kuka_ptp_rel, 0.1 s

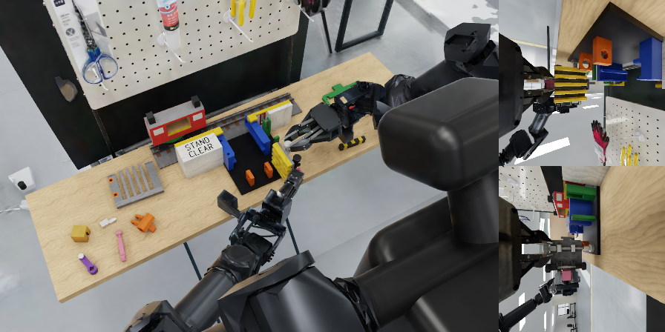R joints -78 -31 141 -66 93 48 -44, 462 -56 222, -1 96 -27, -100 -1 -1, 19. L joints -20 37 -68 -90 122 5 -25, 389 -31 175, 51 -86 0, 0 0 100, 20. Camera -75 335 1080, 50 -26 -83, -45 -89 0

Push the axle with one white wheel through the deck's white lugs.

R: PTP_REL {A1 0.52, A2 0.25, A3 -0.13, A4 0.68, A5 -0.17, A6 0.18, A7 -0.27}
R: GRIP(0.0)
L: PTP_REL {A1 0.01, A2 -0.17, A3 -0.11, A4 0.48, A5 -0.12, A6 0.05, A7 -0.32}
L: GRIP(0.0)
